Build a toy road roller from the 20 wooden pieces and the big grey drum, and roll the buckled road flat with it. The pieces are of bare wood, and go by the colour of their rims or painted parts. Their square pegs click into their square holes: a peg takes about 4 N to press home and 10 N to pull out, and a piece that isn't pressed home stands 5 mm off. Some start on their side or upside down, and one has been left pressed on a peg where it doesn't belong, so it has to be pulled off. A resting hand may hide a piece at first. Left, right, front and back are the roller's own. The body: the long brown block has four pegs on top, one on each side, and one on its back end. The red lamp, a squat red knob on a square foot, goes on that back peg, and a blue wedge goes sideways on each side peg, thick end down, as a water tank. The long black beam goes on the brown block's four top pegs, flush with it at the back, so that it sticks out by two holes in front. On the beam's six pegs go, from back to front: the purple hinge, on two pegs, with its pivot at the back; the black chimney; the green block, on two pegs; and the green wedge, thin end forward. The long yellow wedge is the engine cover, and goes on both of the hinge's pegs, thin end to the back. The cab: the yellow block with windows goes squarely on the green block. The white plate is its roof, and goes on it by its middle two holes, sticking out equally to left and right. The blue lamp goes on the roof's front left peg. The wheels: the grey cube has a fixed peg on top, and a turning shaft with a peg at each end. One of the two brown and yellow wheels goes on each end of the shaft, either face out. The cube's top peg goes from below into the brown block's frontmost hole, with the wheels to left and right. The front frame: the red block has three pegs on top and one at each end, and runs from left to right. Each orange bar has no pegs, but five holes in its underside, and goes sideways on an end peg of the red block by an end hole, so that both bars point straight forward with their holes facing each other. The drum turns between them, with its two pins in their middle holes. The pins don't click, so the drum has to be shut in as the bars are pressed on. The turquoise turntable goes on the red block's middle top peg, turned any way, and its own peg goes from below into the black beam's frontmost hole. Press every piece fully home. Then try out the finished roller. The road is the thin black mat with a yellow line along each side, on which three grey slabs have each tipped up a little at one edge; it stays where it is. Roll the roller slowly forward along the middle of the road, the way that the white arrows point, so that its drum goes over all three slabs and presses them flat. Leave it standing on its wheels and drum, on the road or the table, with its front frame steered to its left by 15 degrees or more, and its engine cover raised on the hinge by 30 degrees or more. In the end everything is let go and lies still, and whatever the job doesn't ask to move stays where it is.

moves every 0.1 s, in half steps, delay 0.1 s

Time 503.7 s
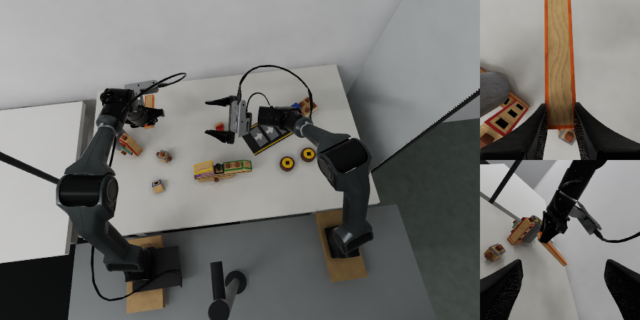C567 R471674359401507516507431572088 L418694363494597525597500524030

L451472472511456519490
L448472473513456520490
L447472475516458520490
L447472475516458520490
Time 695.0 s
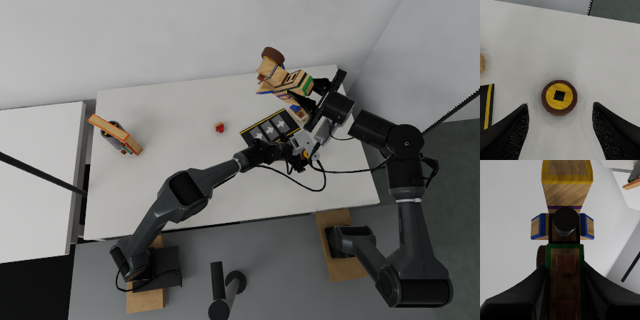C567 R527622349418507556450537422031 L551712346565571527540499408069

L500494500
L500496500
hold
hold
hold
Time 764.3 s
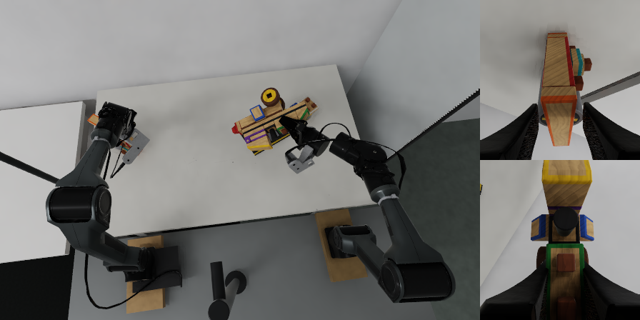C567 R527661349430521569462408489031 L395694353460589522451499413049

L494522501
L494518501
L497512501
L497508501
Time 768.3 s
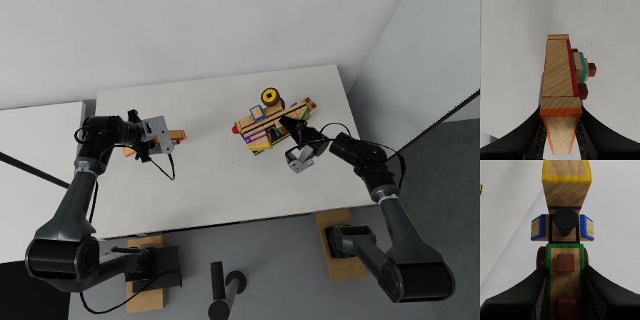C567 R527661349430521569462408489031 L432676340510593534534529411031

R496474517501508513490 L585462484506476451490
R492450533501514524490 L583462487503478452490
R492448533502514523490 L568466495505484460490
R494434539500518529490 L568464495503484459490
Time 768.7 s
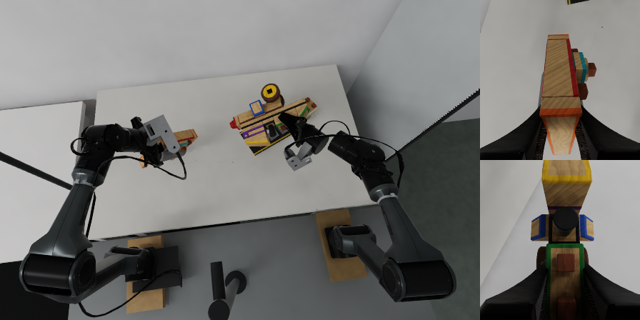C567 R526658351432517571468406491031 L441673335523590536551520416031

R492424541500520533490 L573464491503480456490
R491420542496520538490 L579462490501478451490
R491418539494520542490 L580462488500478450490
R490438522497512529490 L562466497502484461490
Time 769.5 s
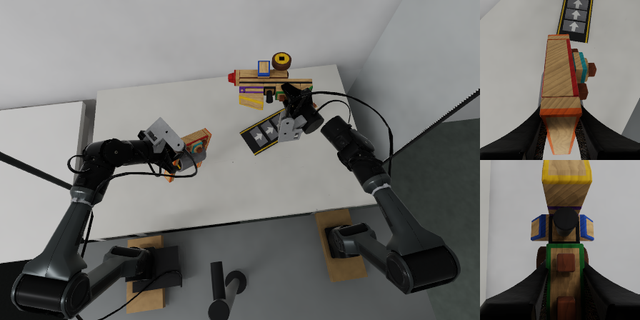C567 R526646365449506586501400507031 L453670328542582539570498428031

R478442497501498524490 L553466499498486463490
R476440496502498523490 L552466501498486463490
R477440492505496518490 L547468505499488468490
R476440489508494517490 L544468505501490469490
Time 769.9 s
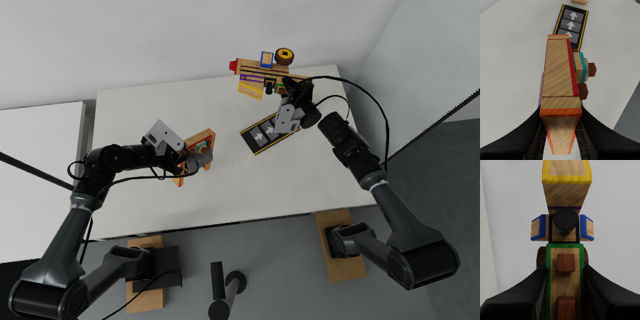C567 R526644368456508589514402516031 L457669326549578539574487434031

R473440487508492517490 L543468504499490468490
R471438486507492519490 L544468503499488468490
R470436487507492522490 L544468503498488467490
R472436484511492519490 L541468508500490471490
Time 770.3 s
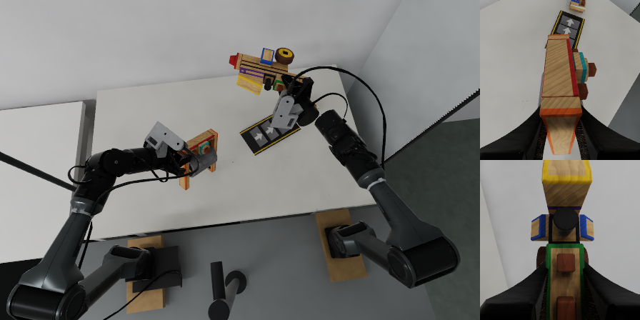C567 R525644369458511590521405522031 L459669324552575540576481438031

R475436483516490513490 L537468510502492475490
R479434481523488505490 L533468512503496478490
R477432480525486502490 L530470513503496481490
R477432480527486503490 L527470513504498483490
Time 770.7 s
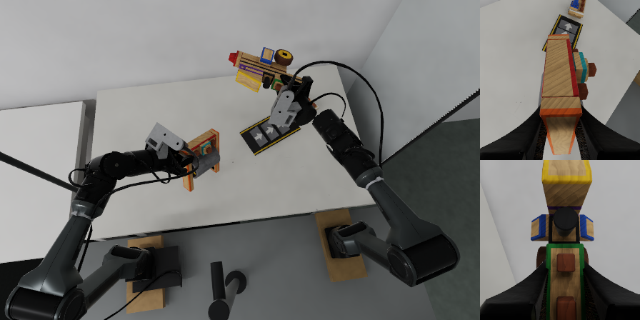C567 R524645369460514590527408526031 L460669324554574541577477440031

R477432480527486503490 L526472512504498483490
R480438480525486502490 L527472513504498483490
R482448481521488502490 L523474513503498485490
R488460485515492503490 L518480509502498489490
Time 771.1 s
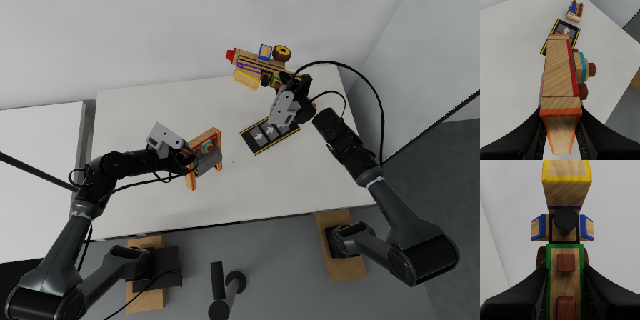C567 R523641369457509590526406522031 L462667324556571542576474441031

R494474491509496504490 L510488507502500494490
R498488496 L507496504
hold
hold
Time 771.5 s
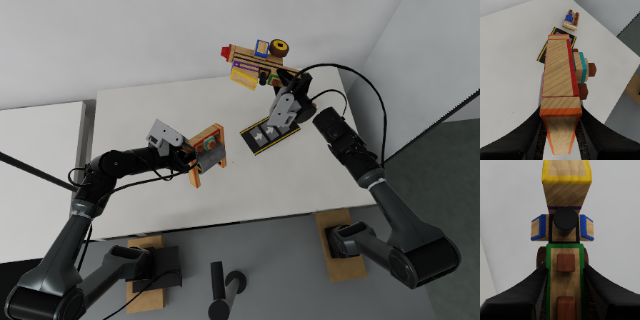C567 R521637367454503589526405517031 L464665325559569543576472441031

hold
R493502503487502513490 L507500493495492489490
R485500505477504523490 L516498487491486477490
R475502505467504531490 L520498480485480468490
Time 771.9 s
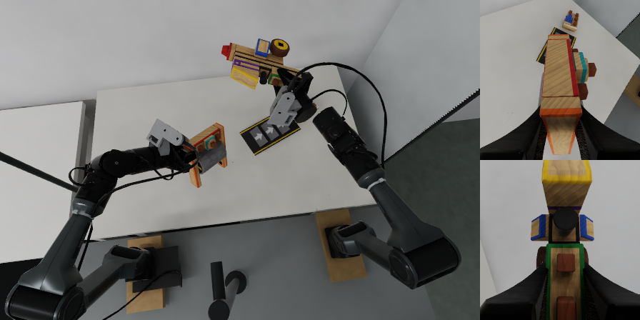C567 R521636367454503589530406519031 L465665325560568543576470442031

R469508503462502532490 L522498474482478466490
R461518501457500532490 L520496473482478466490
R458526499457498529490 L517498475482478466490
R452530492456496526490 L514498476480476465490
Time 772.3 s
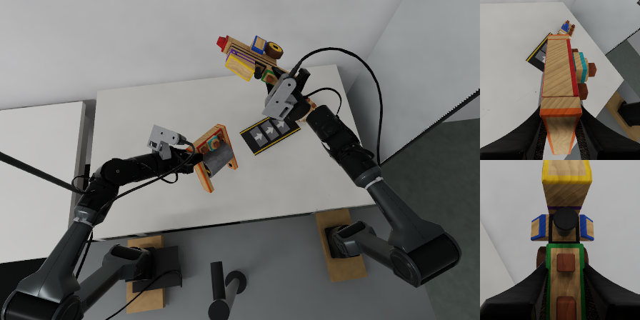C567 R516635367454511588547419534031 L468665322566561545575452455031

R449530486456494526490 L514500476480476465490
R445528478457492525490 L512502474478476464490
R441526473457490525490 L511504476477476463490
R438522466459486523490 L507506476475476465490
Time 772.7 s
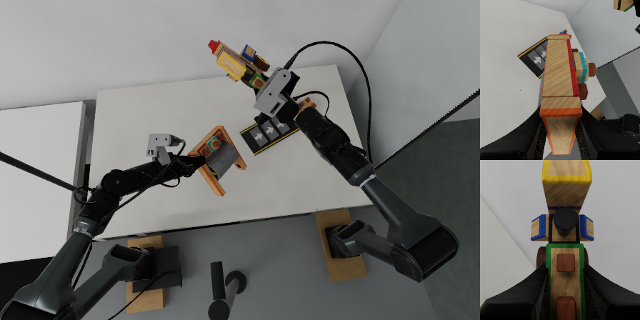C567 R508639364451524584558438552031 L470665320569552549570435471031

R436522463461484520490 L507506476475478465490
R440518460466482516490 L504508476474478466490
R444514461470484513490 L502510475473480465490
R450512463476486511490 L500514474472480467490
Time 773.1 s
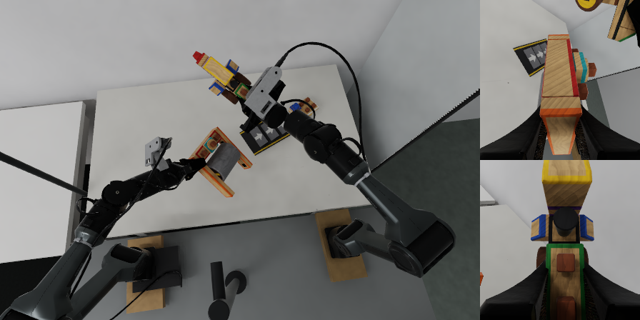C567 R497641356439535571561463570031 L470666318571545555557418492031

R454510465477486509490 L500516474472480467490
R459510468478488507490 L509504475479488477490
R463510469481488507490 L517490478486496488490
R464510467482488505490 L523476479493504496490
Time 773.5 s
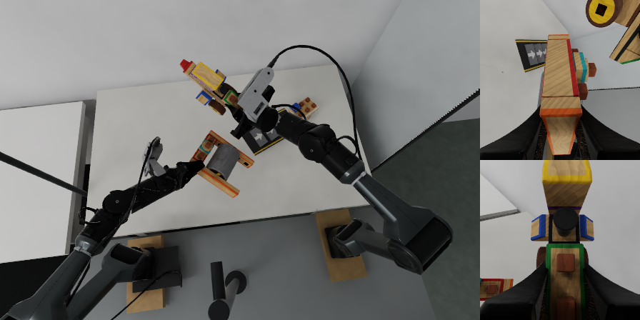C567 R491641350433539563558475577031 L471666316570541559545411508031

R464510467482488505490 L525468480498506499490
R465510465482488505490 L515476484502506501490
R467510464481488504490 L508488488
R467510464481486504490 L502498494
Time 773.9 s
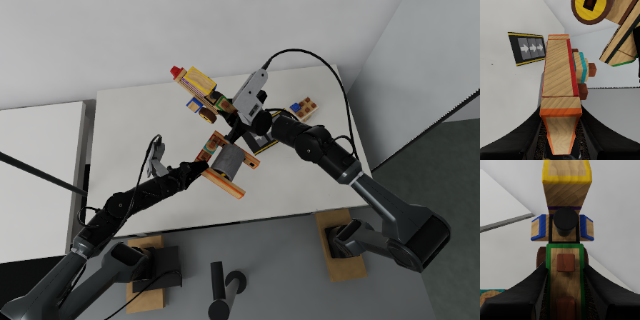C567 R486641346428540557556485581031 L474663314571540557543410510031

R466510461481486504490 L501500496502504504490
R465510458481484504490 L499500494502504504490
R467508456482484502490 L499498494502504504490
R468508457483484503490 L501498496
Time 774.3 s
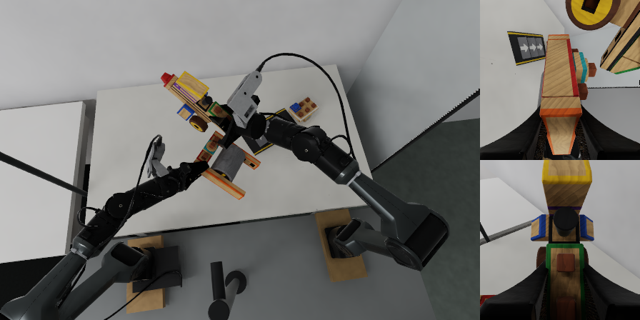C567 R482640341423542549552496585031 L474663314572540557543410510031

R472508460484486502490
R477510463487486501490
R483512472492488497490
R484514473492490497490
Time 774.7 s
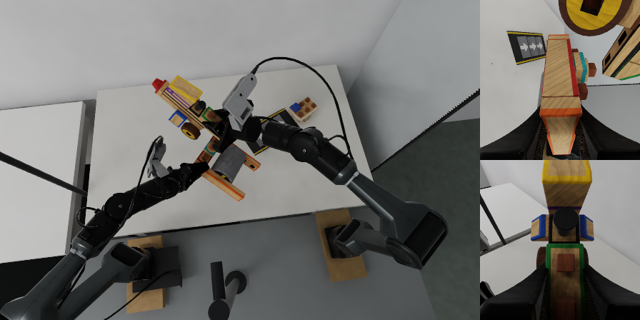C567 R478639336419541543548504588031 L474663313572541556545411508031

R484514473493490496490
R483512472491488496490
R484512473491488496490
R484512470489488498490
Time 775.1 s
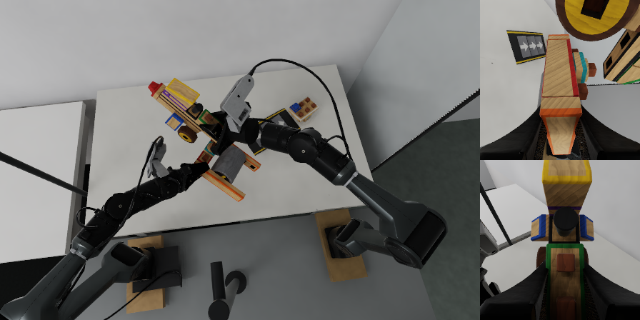C567 R477639334418541540546507588031 L474663313572541556545411508031

R486514474492490497490
R488514478493490496490
R492516483496492495490
R494516484496492495490
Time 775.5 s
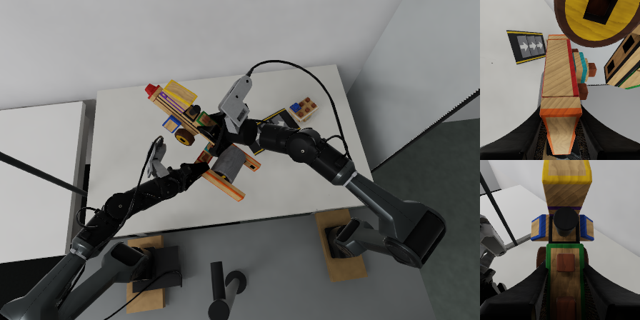C567 R475638333417541537545509589031 L474663313572541556545411508031

R495516485496492495490
R495516485497492493490
R496516488499494494490
R496512492498496496490
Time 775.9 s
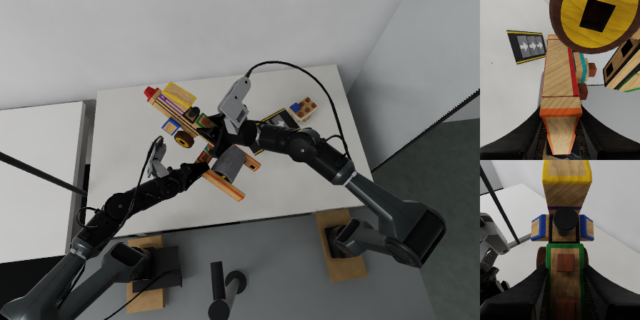C567 R475639331417542535543510590031 L474663313572541556545411508031

R498506496
R499504497
hold
hold
